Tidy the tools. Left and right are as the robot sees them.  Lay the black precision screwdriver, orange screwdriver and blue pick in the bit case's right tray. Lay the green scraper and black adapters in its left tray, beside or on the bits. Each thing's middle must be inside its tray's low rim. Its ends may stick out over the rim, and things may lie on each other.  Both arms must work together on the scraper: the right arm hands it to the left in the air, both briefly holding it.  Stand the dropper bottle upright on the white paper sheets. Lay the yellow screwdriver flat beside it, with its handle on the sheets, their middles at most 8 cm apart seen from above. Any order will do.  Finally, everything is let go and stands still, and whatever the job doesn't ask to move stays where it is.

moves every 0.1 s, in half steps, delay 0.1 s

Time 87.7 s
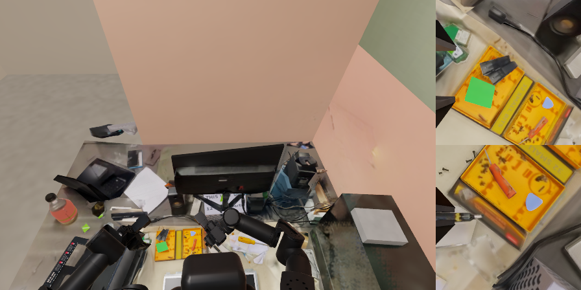C548 R491794352491599512579500562009e570729321 L414781348529593524564500423054e373715260

R416510519502542512492
R418516519505542517492e461518490
R414518520507542519492e462518488
R422522520509536518492
R427526512507532517492
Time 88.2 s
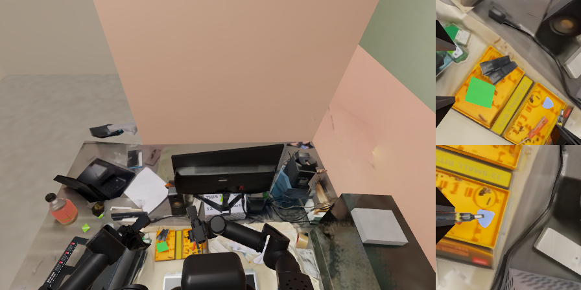C548 R469797359483595524595510528009e558734319 L414781348529593524564500423054e373715260

R446534505504524515492
R461538504502518511492
R482540501499510504492
R491540492e489498502
R498532498e495494505
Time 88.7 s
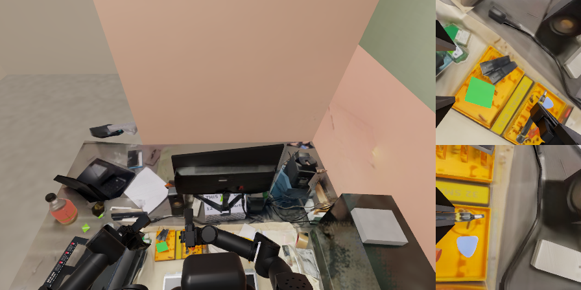C548 R461805361478593529597518515009e551738315 L414781348529593524564500423054e373715260

R502524500
R500514500
R498510498
R496506497500500500514
R496504497500500500511
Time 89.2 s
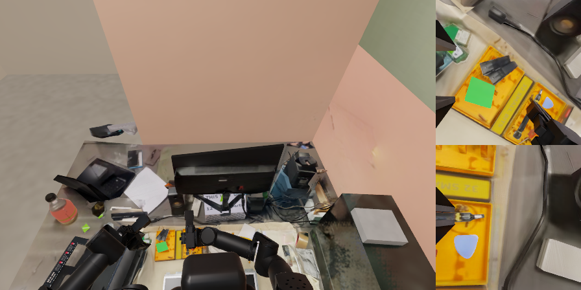C548 R461808361479593529597517515010e550738315 L414781348529593524564500423054e373715260

R497502495500500500509
R499502496
R499502496
R498502498
R498502498
R499502496
R499504496
R498502498
R498502498
R498502498
R499502496
R499502496
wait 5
R505484497
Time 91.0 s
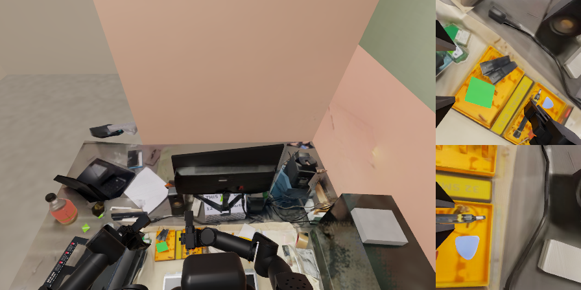C548 R461809361479593529597517515019e551738315 L414781348529593524564500423054e373715260

R510466491502498500500
R527452484510496500500
R540446476516494499500
R559448461524490500500
R575448451531486499500
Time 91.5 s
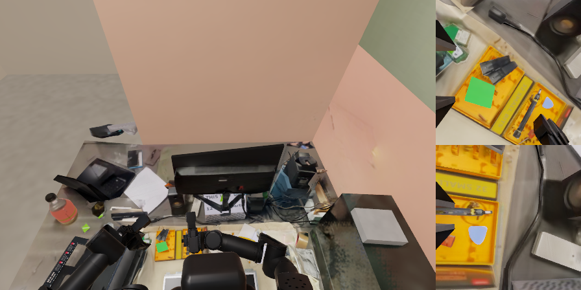C548 R469796356478589540597514522019e563738312 L414781348529593524564500423054e373715260

R586454443535484498500
R587452441537482496500
R578462444531484497500
R565468452525488498500
R546480467516492499500
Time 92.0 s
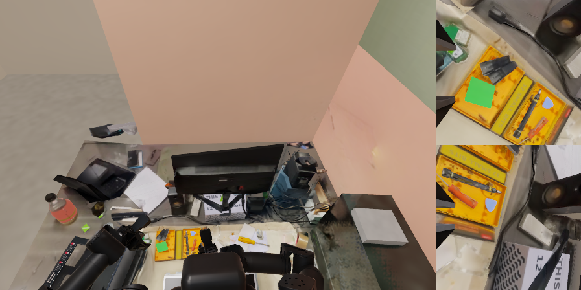C548 R489784344474573563593502537019e586737304 L414781348529593524564500423054e373715260

R530488477511494498500
R514494490
R505500497e504504488
Re502506490
hold
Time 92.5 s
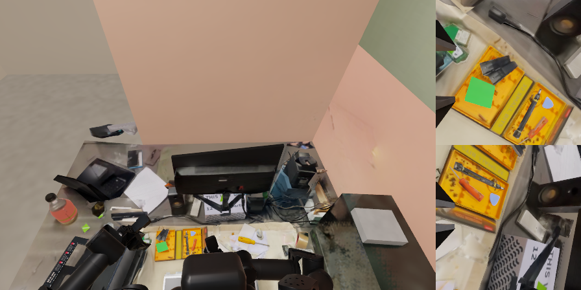C548 R493783341473571565592499539019e593735301 L414781348529593524564500423054e373715260

hold
hold
hold
hold
hold
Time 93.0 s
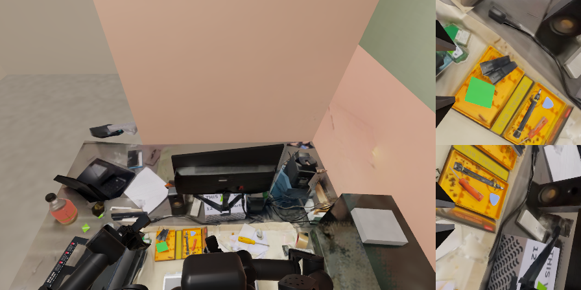C548 R492783341473571565592499539019e593735300 L414781348529593524564500423054e373715260

hold
hold
hold
hold
hold
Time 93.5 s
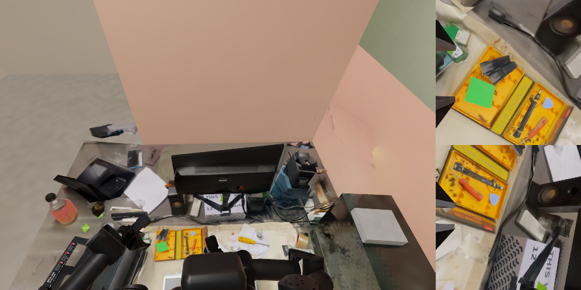C548 R492783341473571565592499539019e593735300 L414781348529593524564500423054e373715260

hold
hold
hold
hold
hold
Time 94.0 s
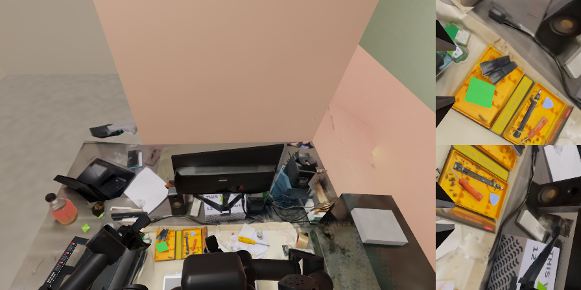C548 R492783341473571565592499539019e593735300 L414781348529593524564500423054e373715260

done
